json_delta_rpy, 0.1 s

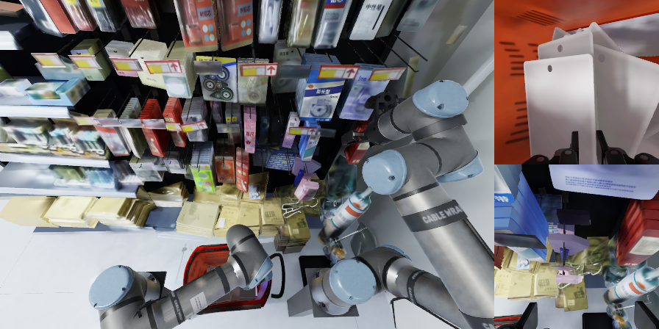R 371 -418 1164, 47 0 -88, -1 -100 -1, 88. L 123 61 177, -5 72 -70, 5 -70 -72, 19. Camera -115 -31 1662, 63 -2 -78, -2 -100 1

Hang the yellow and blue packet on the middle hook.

{"left": {"position": {"x": -0.4, "y": 7.4, "z": 0.0}, "rotation": {"roll": 0.8, "pitch": 0.0, "yaw": 0.0}, "grip": 0.23}}
